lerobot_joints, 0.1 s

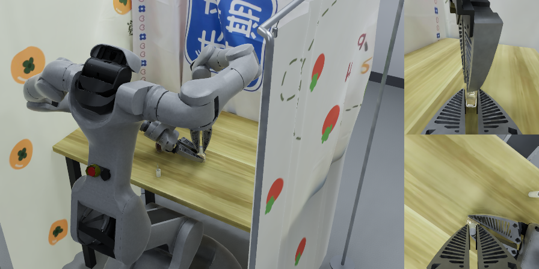R joints 24 -10 -118 -71 -30 57 42, 465 3 65, 0 0 -100, -57 82 0, 14. L joints 47 58 60 -98 -37 2 -29, 464 3 23, 29 -82 -50, -94 -33 0, 26. Camera -967 -812 1278, 71 40 -57, 49 -87 0
{"right_j1.pos": 23.9, "right_j2.pos": -9.8, "right_j3.pos": -117.9, "right_j4.pos": -71.4, "right_j5.pos": -30.1, "right_j6.pos": 56.7, "right_j7.pos": 41.6, "right_grip.pos": 12, "left_j1.pos": 47.5, "left_j2.pos": 57.8, "left_j3.pos": 59.9, "left_j4.pos": -98.1, "left_j5.pos": -37.3, "left_j6.pos": 2.4, "left_j7.pos": -28.6, "left_grip.pos": 21}

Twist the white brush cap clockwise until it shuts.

{"right_j1.pos": 24.3, "right_j2.pos": -11.6, "right_j3.pos": -119.3, "right_j4.pos": -74.4, "right_j5.pos": -18.4, "right_j6.pos": 46.7, "right_j7.pos": 50.4, "right_grip.pos": 0, "left_j1.pos": 47.7, "left_j2.pos": 57.8, "left_j3.pos": 59.8, "left_j4.pos": -97.9, "left_j5.pos": -37.2, "left_j6.pos": 1.8, "left_j7.pos": -28.4, "left_grip.pos": 0}
